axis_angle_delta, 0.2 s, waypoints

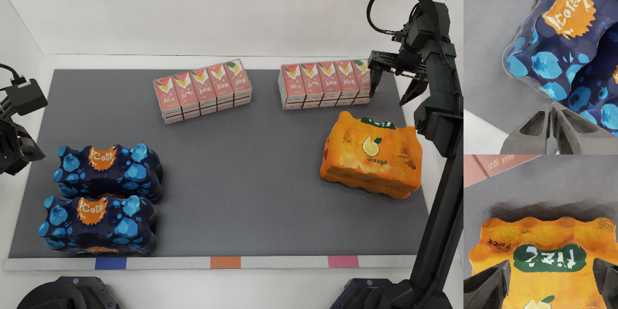R 492 -386 135, -33 10 -94, -27 -96 0, 67. L 286 362 232, 7 -27 -96, -82 -57 10, 0. Camera 5 -2 852, 42 -1 -91, 0 -100 1

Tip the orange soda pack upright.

right position: -0.3 0.2 -4.1; rotation: 0.18 0.96 0.23 0.6; gripper: 6.7
left position: 0.0 0.0 0.0
